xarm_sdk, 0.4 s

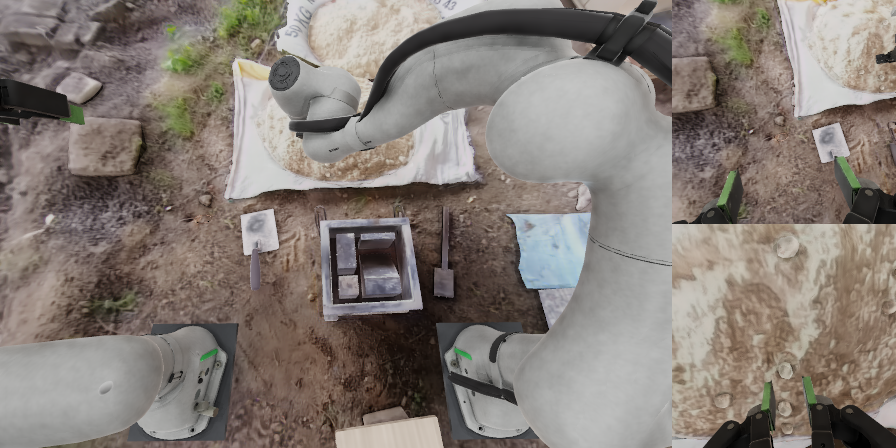R 613 30 124, 31 -19 -93, 1 -98 20, 31. L 353 411 500, 50 -1 -87, 1 -100 1, 87. Camera 70 3 806, 36 -1 -93, -1 -100 0
right.set_servo_cartesian([613.2, 30.3, 124.4, 167.7, -17.4, 4.2])
right.set_gripper_position(297)
left.set_servo_cartesian([353.2, 411.1, 500.4, 179.2, -30.0, 0.7])
left.set_gripper_position(847)

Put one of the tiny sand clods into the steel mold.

right.set_servo_cartesian([622.0, 27.8, 104.9, 167.7, -17.4, 4.1])
right.set_gripper_position(304)
